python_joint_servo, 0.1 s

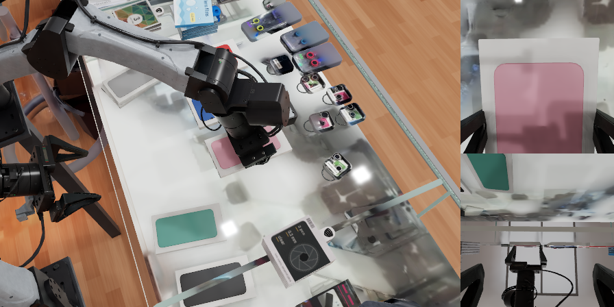R joints 94 99 43 -47 55 -76, 124 -30 201, 83 -7 -56, 8 100 -1, 98. L joints -41 150 135 -59 -12 -34, 451 -95 172, 34 -2 -94, -8 -100 -1, 89. Camera 227 -425 874, 21 41 -89, 89 -46 0
right.servo_j([1.633, 1.723, 0.755, -0.823, 0.961, -1.322])
right.gripper.move(0.098)
left.servo_j([-0.715, 2.613, 2.350, -1.026, -0.210, -0.600])
left.gripper.move(0.089)

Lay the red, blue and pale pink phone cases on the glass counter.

left.servo_j([-0.710, 2.614, 2.348, -1.025, -0.206, -0.597])
left.gripper.move(0.075)
